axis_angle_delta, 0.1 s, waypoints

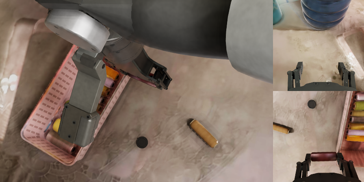R 328 -33 89, -1 -1 -100, 23 97 -1, 55. L 257 438 240, 74 -30 -60, -36 -93 1, 72. Camera 187 -178 692, 18 24 -95, 20 -96 -20

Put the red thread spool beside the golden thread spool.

right position: 1.8 3.2 1.9; rotation: 0.21 -0.28 -0.94 2.2; gripper: 4.8
left gripper: 7.2
